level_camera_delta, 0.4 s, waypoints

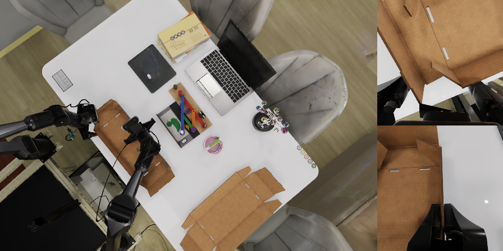R -248 1034 91, -47 75 47, 76 7 64, 3. L -443 1022 95, 18 98 -5, 24 -9 -97, 86. Camera 1063, 0 100 9, 100 0 0

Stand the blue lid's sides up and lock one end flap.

R495526486492497501497 L528480501522517493493
